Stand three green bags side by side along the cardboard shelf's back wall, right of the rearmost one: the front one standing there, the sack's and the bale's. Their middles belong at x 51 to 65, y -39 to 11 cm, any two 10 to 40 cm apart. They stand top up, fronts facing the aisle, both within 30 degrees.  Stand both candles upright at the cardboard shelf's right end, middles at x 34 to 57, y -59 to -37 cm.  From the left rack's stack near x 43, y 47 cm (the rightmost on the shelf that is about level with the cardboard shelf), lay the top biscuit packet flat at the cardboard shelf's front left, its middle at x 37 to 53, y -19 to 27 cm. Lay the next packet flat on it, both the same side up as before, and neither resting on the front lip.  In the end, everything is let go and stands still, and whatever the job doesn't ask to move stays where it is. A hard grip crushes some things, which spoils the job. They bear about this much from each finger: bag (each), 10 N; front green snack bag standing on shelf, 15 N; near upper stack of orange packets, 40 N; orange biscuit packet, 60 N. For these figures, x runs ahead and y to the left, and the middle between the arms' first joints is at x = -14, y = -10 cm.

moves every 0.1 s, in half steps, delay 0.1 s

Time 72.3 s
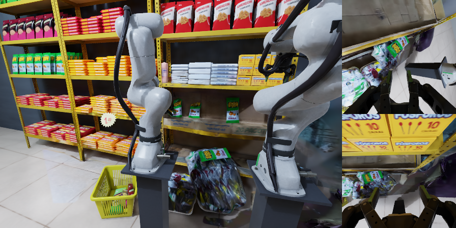C517 R657531495510588546597502475091e607487354 L506593538571570495559437449039e466462458

L454482492496494504500
L459482498496492506500
L449476501495488507500
L432466502496488509500
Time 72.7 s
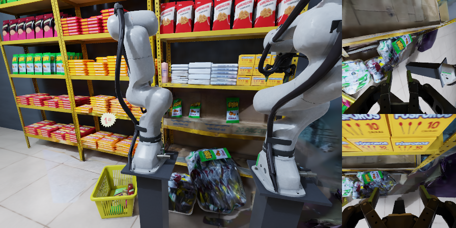C517 R657531495510588546597502475091e607487354 L495589538568573498565438456039e460462450

L456474497496494506500
L448466499496486511500
L421452499495478516500
L398428493498472519500
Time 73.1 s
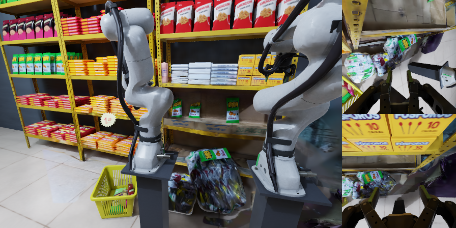C517 R657531495510588546597502475091e607487354 L482582539563578502574442465039e457463440

L405430485496472520500
L419436485497470521500
L420434484497470521500
L422430478500470522500
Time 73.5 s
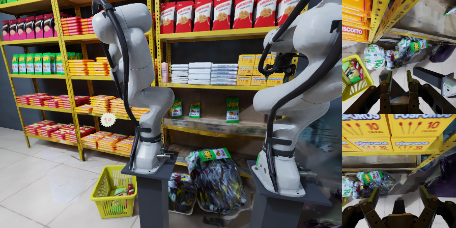C517 R657531495510588546597502475091e607487354 L459566536547587515588455487039e460467418

L428430476499470525500
L433434473499470525500
L433434473500470522500
L437434471500470522500
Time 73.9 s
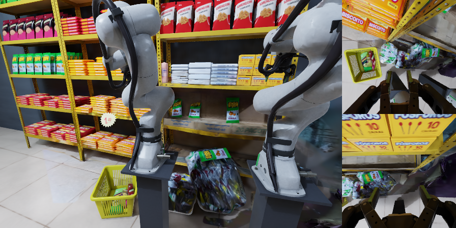C517 R657531495510588546597502475091e607487354 L443551532526593524595471508039e469472405

L440436469501470524500
L442436469501470524500
L441436467501470524500
L445436465501470524500
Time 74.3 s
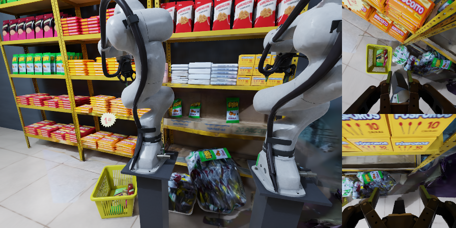C517 R657531495510588546597502475091e607487354 L430537526504596529595487530039e480476399

L447436466501470524500
L471466478500482513500
L495492494
L504506504
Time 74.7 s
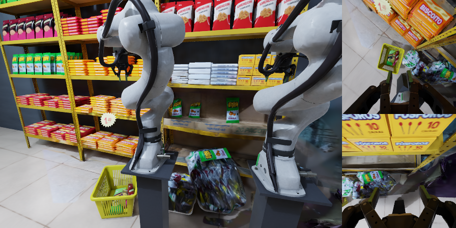C517 R657531495510588546597502475091e607487354 L423529521489595529591497542039e488478397

hold
hold
hold
hold
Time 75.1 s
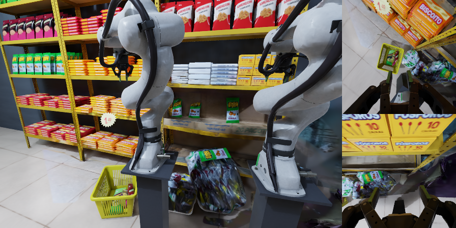C517 R657531495510588546597502475091e609487354 L423529521490595529591497542039e487478397

R496502502e504498500
R486506503496496500500e516496501
R468514507491490500500e536492500
R454520511488486499500e555486504
R445524514486482498500e571482507
R436528511483478497500e580480514
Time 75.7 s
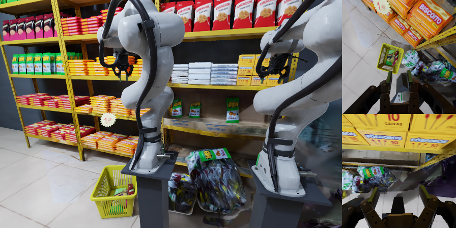C517 R649534497507591540599499483091e615485354 L423529521490595529591497542039e488478397

R427528510480476496500e588476524
R422530505479476493500e593474534
R420532502479474488500e596474544
R420532500479472484500e595474556
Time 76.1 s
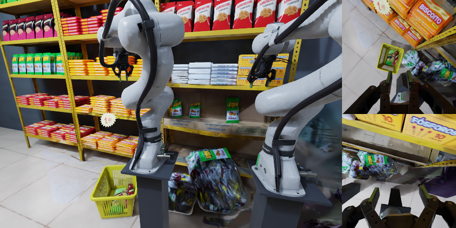C517 R633541498505596527600493503091e632480360 L423529521490595529591497542039e488478397

R420530495479472481500e589474567
R423528493483474479500e580474576
R427524492487474478500e570478582
R430522490491472473500e556480586
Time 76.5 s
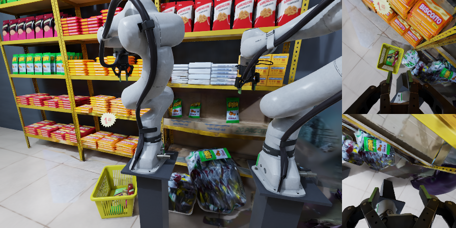C517 R616548496515598516595481526091e649475374 L423529521490595529591497542039e488478397

R431516492495472471500e543478590
R434512493497474472500e529480590
R439508494501476475500e519482587
R442504495504478476500e509484581
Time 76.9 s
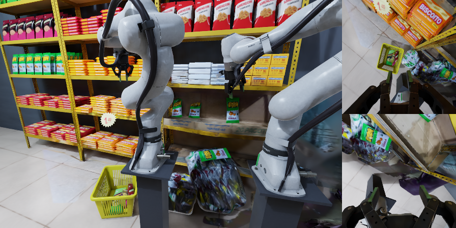C517 R601552494531593518581464546091e657471391 L423529521490595529591497542039e488478397

R445502494506480477500e501486573
R453498494508482480500e494488563
R458496496508484485500e492490551
R468496498507488488500e491494540
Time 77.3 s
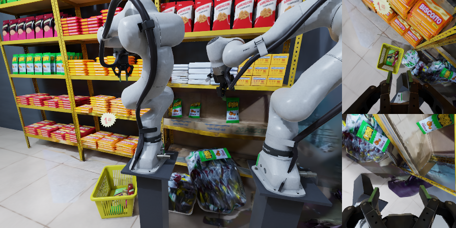C517 R590552492542586528566450555091e657468405 L423529521490595529591497542039e488478397

R475498499506492490500e488494530
R484500499504496494500e492496520
R496500500e498500505
hold
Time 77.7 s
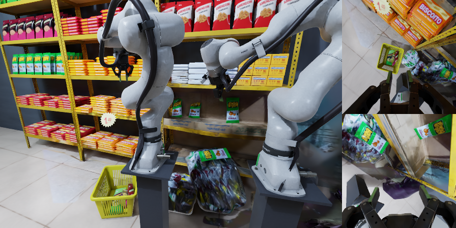C517 R585552491545583533560444557091e656467411 L423529521490595529591497542039e488478397

hold
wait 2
R487526504504492494493
R473552509507486488493
R464570509512484483500
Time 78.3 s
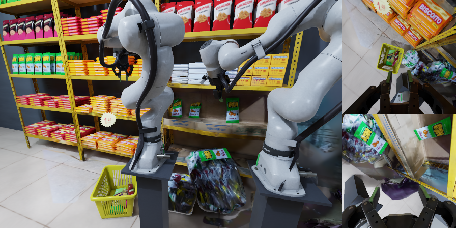C517 R583557492547580537554440559084e652466412 L423529521490595529591497542039e488478397

R479538506506492490500
R487536504504492494494
R488550508505490493494
R484576508507488488500
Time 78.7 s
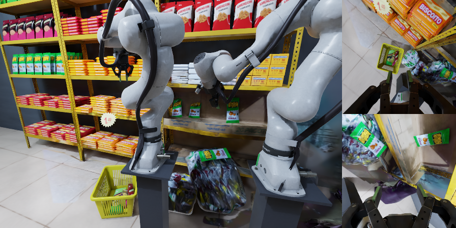C517 R580565493550575544546434560080e643463415 L423529521490595529591497542039e488478397

R487550506505494493500
R488538508504494496493
R492548511504488494493
R491578509504486489495
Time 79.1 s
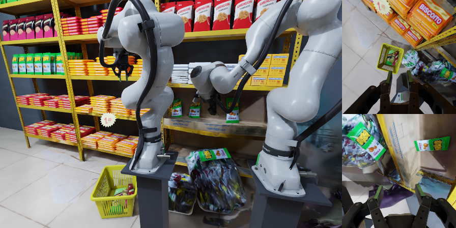C517 R578576495552570550538429560073e632461418 L423529521490595529591497542039e488478397

R492550506504494494500
R492542506504494496493
R493550508504490494493
R495578507504488491495
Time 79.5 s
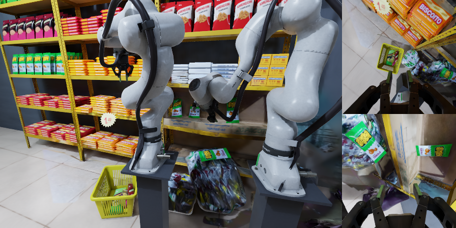C517 R576587496552565555529426560066e619461421 L423529521490595529591497542039e488478397

R494550505504492494500
R495540507503492496493
R499552507503490496493
R504578507504488494500
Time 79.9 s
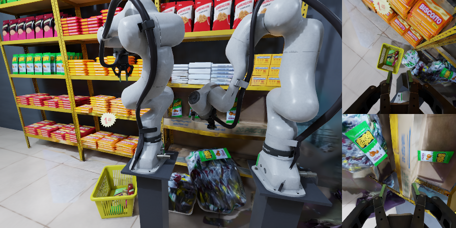C517 R576599497551561560521423560059e606463424 L423529521490595529591497542039e488478397

R501552506502492495500
R496542509503492496500
R499552507503490496500
R504578504504488494500
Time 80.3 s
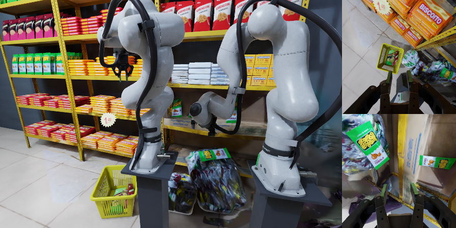C517 R576610498549558565513421560056e593468426 L423529521490595529591497542039e488478397

R498550505503492496500
R496540506503492496500
R504552507500490496500
R510580506502486495500
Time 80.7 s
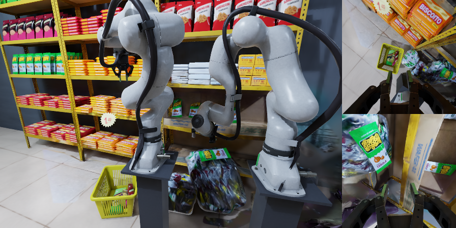C517 R577623499546554570503420560056e578476429 L423529521490595529591497542039e488478397

R501552506501492497500
R501542506502492499500
R504550507501490497500
R512578507502488495500
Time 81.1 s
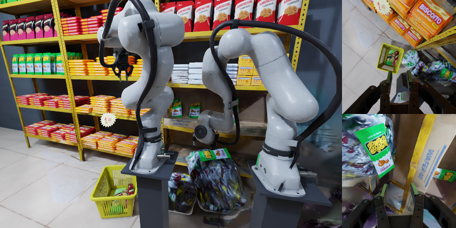C517 R578633501543552574498419559056e569484431 L423529521490595529591497542039e488478397

R504556504503492496500
R501544506502492499500
R508550507501488497500
R515570508503488496500
